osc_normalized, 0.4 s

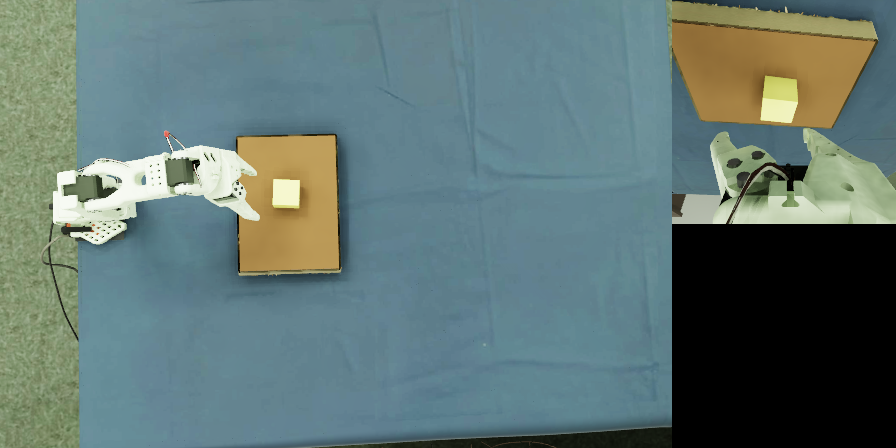R 246 14 144, 50 4 -86, -10 100 -1, 57. Camera 334 -131 1209, 3 8 -100, 100 -3 3

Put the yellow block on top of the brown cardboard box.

[-0.003, -0.001, -0.003, -0.001, 0.015, 0.000, -0.02]
